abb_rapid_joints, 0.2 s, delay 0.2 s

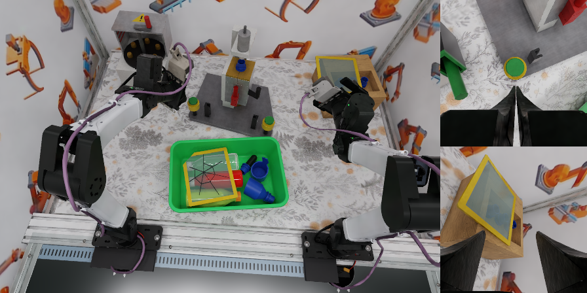R joints 3 87 36 44 3 -57, 447 -331 194, 99 -2 -11, 9 -52 85, 68. L joints -11 91 64 -11 20 15, 419 173 150, 65 -48 -59, -59 -81 1, 0. Camera -131 35 850, 47 1 -88, 5 -100 1
T_ROB_R: MoveAbsJ [2.7,87.1,36.4,44.1,2.9,-57.5], vmax, fine, tool0;
T_ROB_R: g_MoveTo 68.4;
T_ROB_L: MoveAbsJ [-10.9,90.9,63.9,-10.8,19.5,15.2], vmax, fine, tool0;
T_ROB_L: g_MoveTo 0.0;

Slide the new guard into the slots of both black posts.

T_ROB_R: MoveAbsJ [3.7,103.4,28.9,75.6,-2.1,-78.7], vmax, fine, tool0;
T_ROB_R: g_MoveTo 61.9;
